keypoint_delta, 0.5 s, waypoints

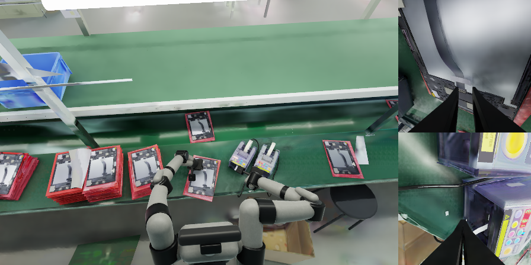R 323 1197 499, 25 85 47, 41 -53 74, 0. L -6 1268 580, 46 88 8, -87 43 23, 17. Camera 1303, -1 83 56, 100 2 0

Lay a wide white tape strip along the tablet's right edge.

R400497495482507492478509495 L464441460482508471489508516
